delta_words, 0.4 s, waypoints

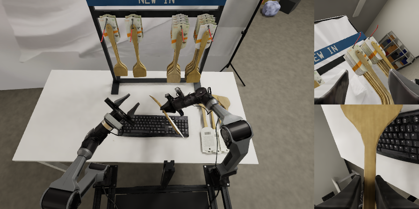R 38 812 453, -83 56 -5, 55 79 -27, 15. L -103 613 383, 71 -37 60, 67 62 -42, 50. Camera 1016, 0 86 51, 100 0 0

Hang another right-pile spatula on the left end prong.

R left 46 up 25 near 14 tipnear 8 cw 1 tipleft 6 close 15 L right 13 down 25 near 60 tipaway 3 cw 7 tipleft 6 open 1
